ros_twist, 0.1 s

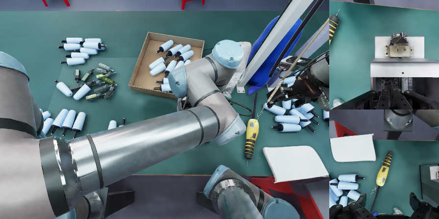R 339 -390 261, 0 1 -100, 0 100 1, 87. L 389 -155 140, 0 0 -100, -9 100 0, 1. Camera 86 0 757, 43 1 -90, 1 -100 -1

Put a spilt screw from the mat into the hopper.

right_twist: {linear: {x: 0.000, y: 0.000, z: 0.000}, angular: {x: 0.00, y: 0.00, z: 0.00}}
right_gripper: {position: 0.087}
left_twist: {linear: {x: 0.000, y: 0.000, z: 0.000}, angular: {x: 0.00, y: 0.00, z: 0.00}}
left_gripper: {position: 0.001}
